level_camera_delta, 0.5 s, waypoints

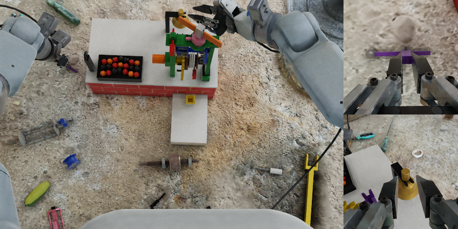R 59 935 535, -74 50 46, 53 0 85, 24. L -341 1167 482, 10 98 15, 87 -1 -50, 12. Camera 1201, 0 97 26, 100 0 0

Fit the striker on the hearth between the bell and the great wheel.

R500500500500500500501 L490501499500500502515
